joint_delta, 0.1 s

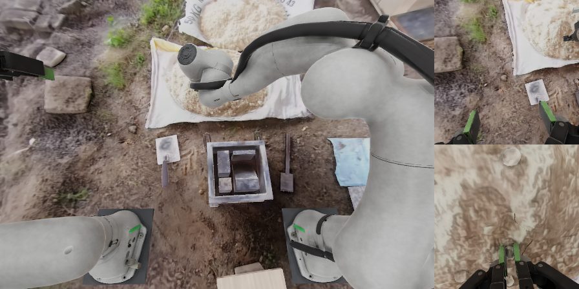R joints 13 55 28 -86 -61 131 72, 627 25 93, 31 -20 -93, 0 -98 21, 14. L joints 5 -63 6 -160 1 127 11, 353 411 500, 50 -1 -87, 1 -100 1, 87. Camera 70 3 806, 36 -1 -93, -1 -100 0

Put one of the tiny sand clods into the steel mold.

R499500500500501502500486
